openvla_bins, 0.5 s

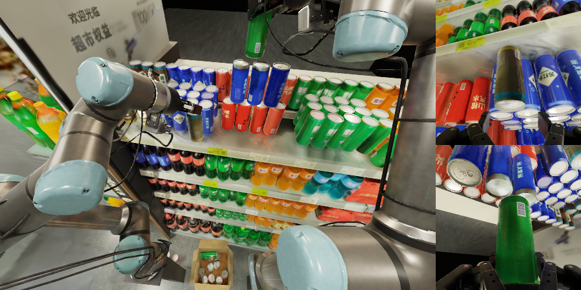R 112 -344 430, -35 -26 90, -92 28 -28, 57. L -98 -130 560, 31 -9 95, -91 -33 26, 73. Camera 502, 2 -67 -75

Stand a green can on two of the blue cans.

126 129 139 128 128 128 50 128 128 128 128 128 128 213
